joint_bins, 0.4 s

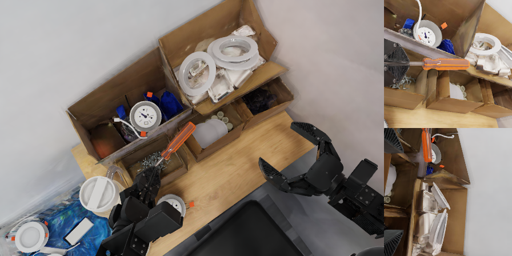R joints 73 -9 -5 -149 -6 -6 3, 270 -227 210, 96 14 -24, 15 -99 2, 108. L joints -13 54 -45 -148 -3 53 -21, 370 36 163, 53 -59 -61, -83 -22 -51, 6. Camera 236 30 816, 24 -20 -95, -60 -80 1

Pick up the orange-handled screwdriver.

127 127 129 128 129 129 129 254 128 128 128 128 128 128 128 0
